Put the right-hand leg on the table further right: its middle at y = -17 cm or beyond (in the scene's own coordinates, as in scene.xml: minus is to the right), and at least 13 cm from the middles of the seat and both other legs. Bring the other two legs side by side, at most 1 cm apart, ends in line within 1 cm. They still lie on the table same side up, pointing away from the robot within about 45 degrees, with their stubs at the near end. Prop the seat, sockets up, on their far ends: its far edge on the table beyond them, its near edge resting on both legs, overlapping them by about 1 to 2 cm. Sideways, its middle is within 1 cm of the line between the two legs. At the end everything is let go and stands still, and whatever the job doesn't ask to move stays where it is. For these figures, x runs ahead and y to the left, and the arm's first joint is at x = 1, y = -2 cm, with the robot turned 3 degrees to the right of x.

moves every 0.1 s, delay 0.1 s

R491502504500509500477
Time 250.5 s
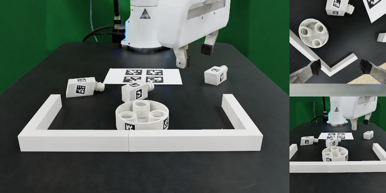C524 R524536380499600505561496579080e505410466

R482504508500518500477
R472506513499527501489
R469506516499532501500
R469507517499532501500
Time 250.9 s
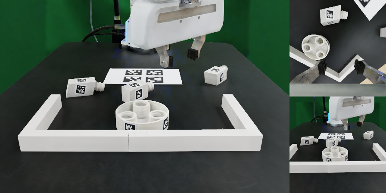C524 R514538384500600505586497551058e504409468

R469507516499532501500
R469507516499533501500
R469506516499533501500
R468506516499532501500
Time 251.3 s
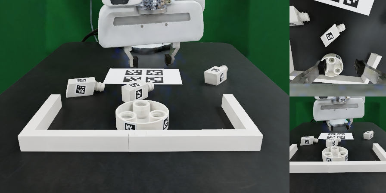C524 R499542392501600504600499498058e502408470

R468506515499532501500
R469507515499533501500
R469507516499533501500
R469507516499532501500
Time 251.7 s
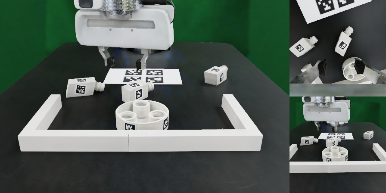C524 R487545397501600503590500456058e500407470

R469507515499532501500
R469507515499532501500
R468508515499533501500
R469508515499532501500
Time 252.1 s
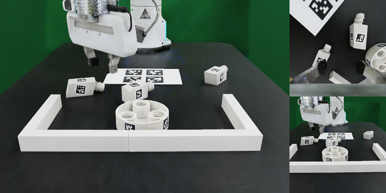C524 R474548404501600501558500418058e498408470

R471507513499530501500
R478506510499523501500
R484504507500516501500
R493502503500508500500
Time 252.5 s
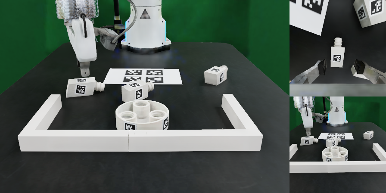C524 R464550409500600500526500403058e496409469

hold
hold
hold
hold
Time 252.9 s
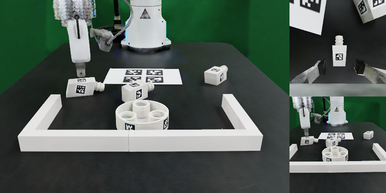C524 R463550409500600500524500403058e496410467

R500513500
R501527501500499500500
R500531501
R500523499
R500507498499499500460
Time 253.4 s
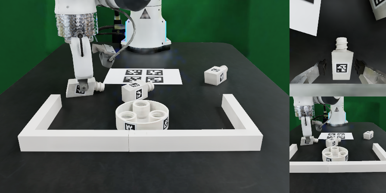C524 R464561409500600501525501403058e494415462

R499501499499499500460
R499500500500500500460
R500500501500500500466
R500500501500500500466
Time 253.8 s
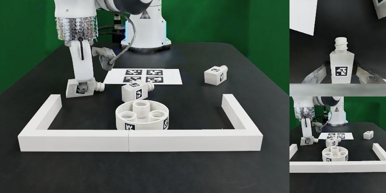C524 R464561409500600500526500403034e494415462

R500500501500500500466
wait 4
R493486500
R486473499
R469477498500501500490
R459494498500502500490
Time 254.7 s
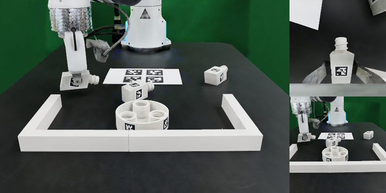C524 R458553409500600499525499403034e492413463

R467516498
R484521496
R501516495
R500511497
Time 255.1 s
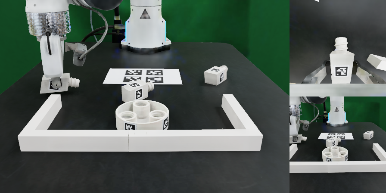C524 R449560409500600500524500403034e488416461

R497505498
R499501498
hold
hold
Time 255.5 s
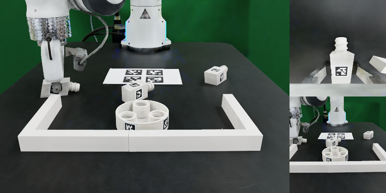C524 R449561409500600500524500403034e487417460

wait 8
R500500499501500500514
R500500499501500500514
R500482500500500500513
R499463500
R528465498500490499510
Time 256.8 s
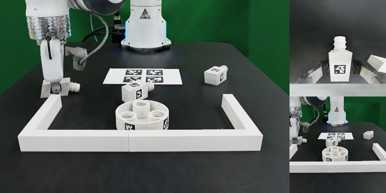C524 R448555408499600499524499403047e490415462

R556482495501480499510
R572501493501476501505
R567500492500476501500
R560496492500476500500
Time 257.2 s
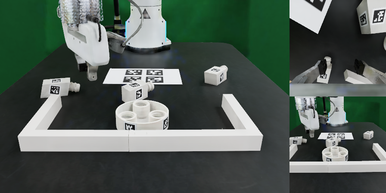C524 R474552404500600500555500417056e499410467

R560496492500477500500
R547499495500483500500
R533499497500488500500
R510498499500494500500
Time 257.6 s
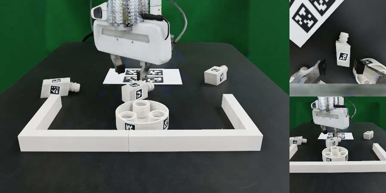C524 R495551401500600500576500435056e505409468

R502498500
R499498500
hold
hold
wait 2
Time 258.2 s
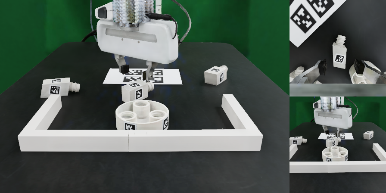C524 R495551401500600500576500435056e505409468

hold
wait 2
R500513501
R500525501
R501530500
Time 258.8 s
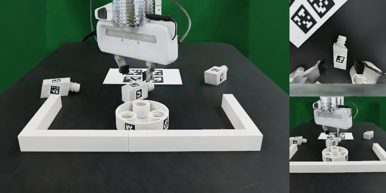C524 R495555402500600501576501435056e505411466

R501523498
R501509498500500500460
R500503499500500500460
R500501499500500500460
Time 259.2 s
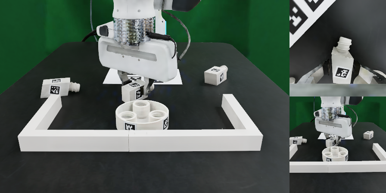C524 R495560402500600501576501435032e505415461

R501501499500500500468
R501501499500500500468
R501501499500500500468
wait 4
R502488500500497500490
R504476501500495500490
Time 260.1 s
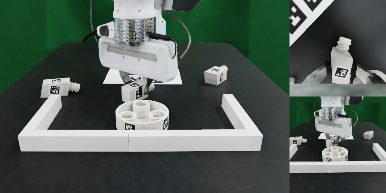C524 R496560402500600501577501437032e505414462

R510475502500482500490
R512485504500471500490
R510501503500471500490
R508505501499475499490
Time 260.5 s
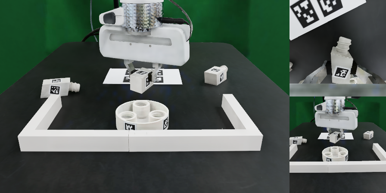C524 R501554402499600501594501466032e505411466

R505510500499486499490
R504515500499495500490
R502515499
R502511499
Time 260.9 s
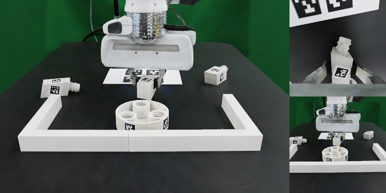C524 R502560402500600500598500479032e504413462

R501503499
hold
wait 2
R500499500500500499516
R500499500500500500516
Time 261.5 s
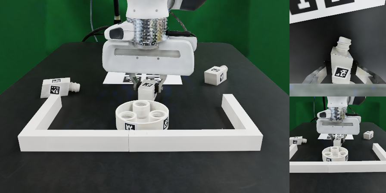C524 R502560402500600500598500479040e505413463

R499482500500500500514
R501465500
R516452511502505499500
R531454522503509499500
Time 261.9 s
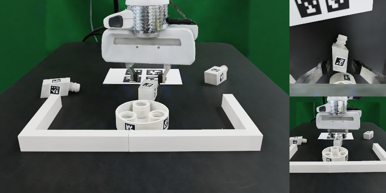C524 R504549403501600500597499476047e506409469

R550475532504513498510
R555491534505516498510
R556502535505517498505
R557500533505517498500
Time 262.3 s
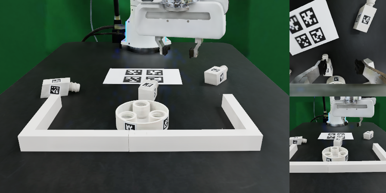C524 R526543416504600507590499456057e510402482

R554501533505517498500
R551506532505516497500
R531517519502509498500
R513525508
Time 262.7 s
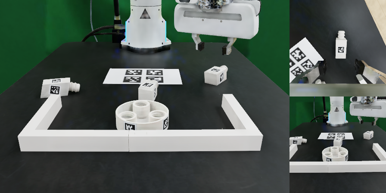C524 R547547428509599511579499438057e516402482

R498518499
R500505498
R502495499
R500498502
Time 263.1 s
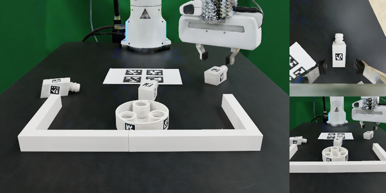C524 R547550427509599511579499438057e518405479

hold
hold
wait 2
R502514502
R504528505501501501500
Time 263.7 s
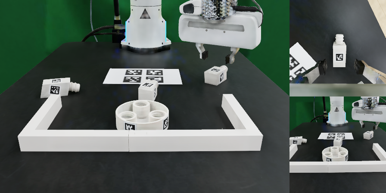C524 R547551428509599511579499438057e519406477

R504533505
R504525501
R502509499499500500460
R500502500500500500460
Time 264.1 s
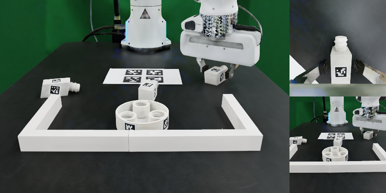C524 R548561429508599511578501437043e522411470

R500500500500500500460
R500500500500500500467
R500500500500500500467
R500500500500500500467
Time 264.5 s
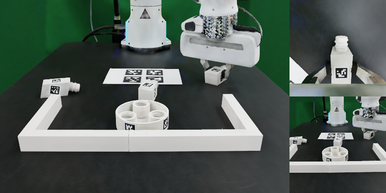C524 R548560429508599511578500437034e520409473

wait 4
R493484497
R487467494
R464464484500493500490
R447475477501486500490
R434494470501485501490
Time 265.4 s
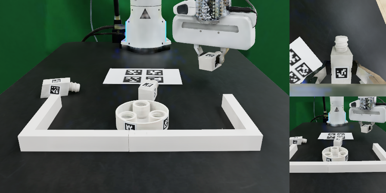C524 R536549424508599512584500445034e515404478

R436499468500486500490
R442501470500486500490
R440502470501487500490
R439501468501487501490
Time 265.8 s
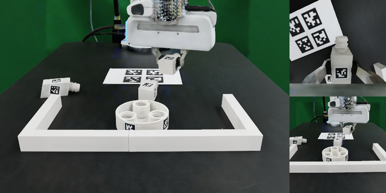C524 R509549412505599513593500463034e506405474

R441501470500487500490
R456502478500490500490
R468502484501493500490
R488501492501496501490
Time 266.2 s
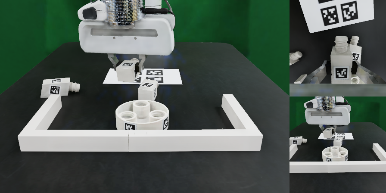C524 R489549402503599514598500478034e500408469

R497501497
hold
hold
hold
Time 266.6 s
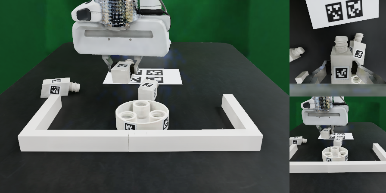C524 R489549401503599514598500479034e500409468

hold
hold
hold
R500513504
R501526507
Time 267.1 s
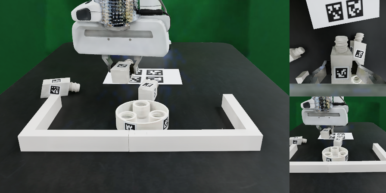C524 R489550402503599514598500479034e500410466

R502531508499501500490
R503523505
R501512503
R501508502
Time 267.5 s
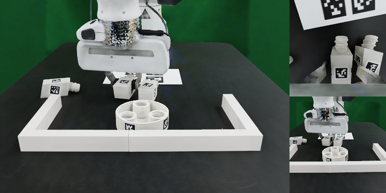C524 R489560405502599514598501478034e500414461

R501505501
R501502500
hold
hold
hold
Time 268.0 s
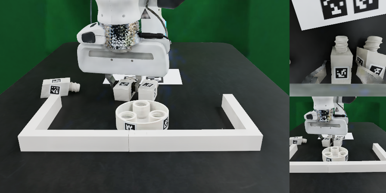C524 R489561405502599513598501478034e500415461

hold
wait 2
R501501500500500499514
R501501500500500499507
R501491500500500499505
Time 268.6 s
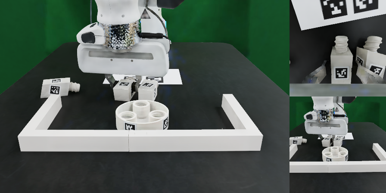C524 R490561405503599514598500478042e499414462

R499481499
R497476501
R494480503
R482493506500500500483
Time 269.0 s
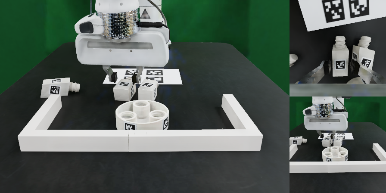C524 R489554405504599513598499478040e498411465

R471500508500500500483
R470509509500500500483
R479515505500499500490
R495520501500499500495
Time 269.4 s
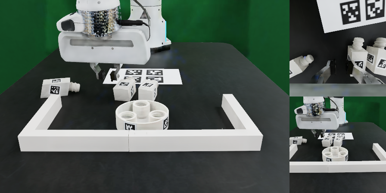C524 R478558408503599513598500478015e495413464

R501520498
R508510497
R513501496
R514496497
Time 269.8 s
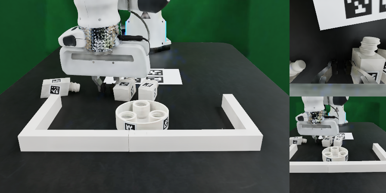C524 R480562407503599513598499479015e495416460

R513497498
R508498499
R506498499
R503498500
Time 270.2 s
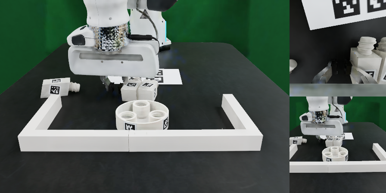C524 R484562407503599513598499479015e497415460

R502498500
hold
hold
hold
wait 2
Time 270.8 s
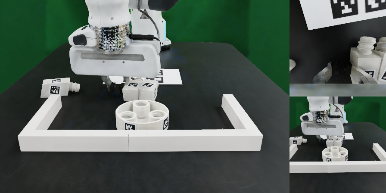C524 R485562406504599513598499478015e497415460

hold
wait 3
R497486496
R494472491
R498468469497506502500
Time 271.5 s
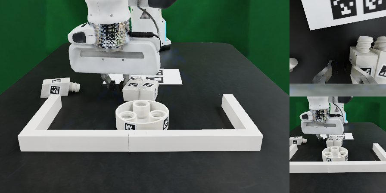C524 R484554403504599512597499476015e498414462

R504476451494513503500
R512494442494513503500
R512502445495512503500
R507503458496509502500
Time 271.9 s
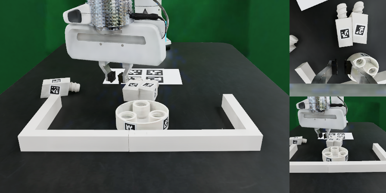C524 R488550381501600502591500459015e501415461

R506502470497506502500
R501501487499503501500
R499501495
R498502500
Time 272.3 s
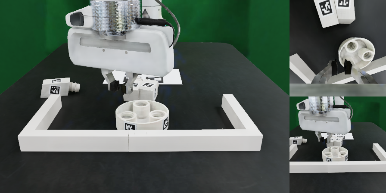C524 R489550376500600501590500456015e503418457

R498501500
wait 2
R499517499
R499533498
R500536497499500500500
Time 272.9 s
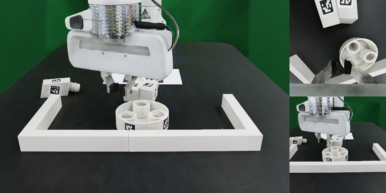C524 R488559376499600501590501456015e503421454

R500526497
R501507498499499499485
R500502499499499499485
hold
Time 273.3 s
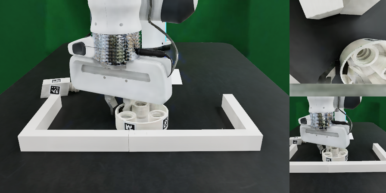C524 R488563376499600500590501456004e502426451

hold
hold
hold
hold
hold
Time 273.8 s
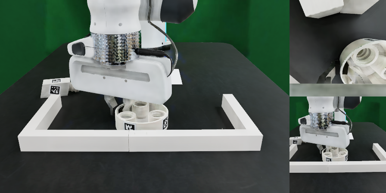C524 R488563376500600500590500456004e502425451

hold
R499485502
R498471504
R494465514510500497496
R491472522520500495496
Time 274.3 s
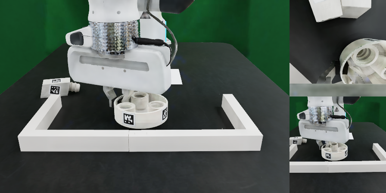C524 R488554379502600504590500456004e501422454

R488486520525500494496
R489493517526500493496
R492499514521500495496
R493500509515499497496
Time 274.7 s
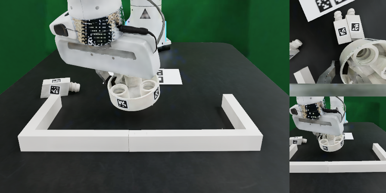C524 R484551387512592537590506457004e498421455

R497499505507499499496
R499497502
R499497499
R499498501
